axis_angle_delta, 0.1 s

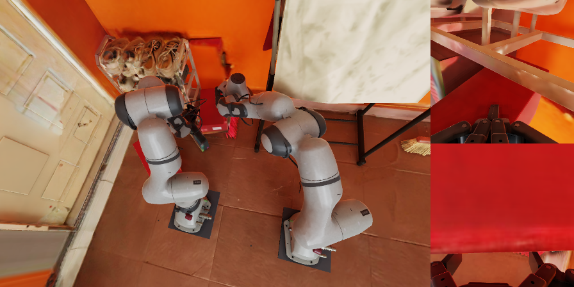R 598 222 221, 13 24 -96, 95 24 19, 88. L 549 406 229, 79 -34 -50, 57 14 81, 0. Camera -106 -2 1326, 37 20 -91, 24 -96 -12

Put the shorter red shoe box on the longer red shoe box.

right position: -0.7 1.4 0.5; rotation: 0.97 0.21 0.11 1.5
left position: 0.3 -1.7 0.5; rotation: -0.48 -0.34 -0.81 1.8; gripper: 0.0
